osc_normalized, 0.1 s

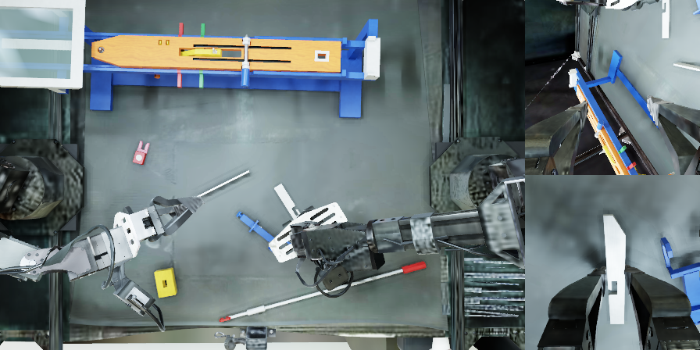R -77 -96 14, 1 -1 -100, -52 86 -2, 16. L -28 99 242, 27 -82 -51, -21 46 -86, 60. Camera 10 -13 839, 2 0 -100, 0 -100 0

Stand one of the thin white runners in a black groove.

[0.001, -0.003, -0.001, 0.000, 0.000, 0.000, 1.00, 0.000, 0.000, 0.000, 0.000, 0.000, 0.000, -1.00]
